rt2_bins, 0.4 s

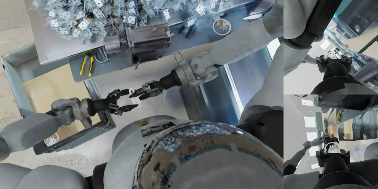R 225 23 61, -9 96 -26, -6 -27 -96, 86. L 223 13 59, -10 -99 6, 72 -11 -68, 93. Camera 85 35 910, 17 -5 -98, -30 -95 0

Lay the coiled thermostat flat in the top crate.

0 128 128 128 128 128 128 88 128 129 128 128 128 129 86
